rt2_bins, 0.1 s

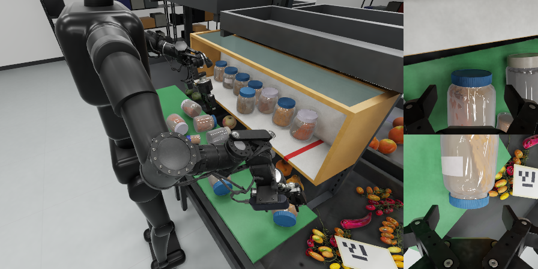R 354 -495 180, 36 -19 -91, 71 -57 41, 86. L 400 99 183, 15 -28 -95, -8 -96 27, 86. Camera -9 -719 769, 31 71 -63, 91 -41 -1

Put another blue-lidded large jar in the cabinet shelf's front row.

0 130 127 121 128 128 128 1 129 126 122 128 128 127 0
